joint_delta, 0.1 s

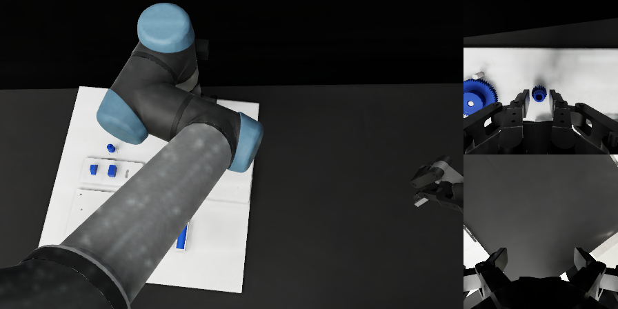R joints -203 -116 115 -90 -91 17, 337 -254 309, 1 -2 -100, -65 -76 1, 85. L joints -206 -60 99 -129 -90 -19, 612 106 41, 0 0 -100, -12 -99 0, 28. Camera 224 19 848, 36 -1 -93, -2 -100 0

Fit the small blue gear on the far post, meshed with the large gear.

L500503502496500500500
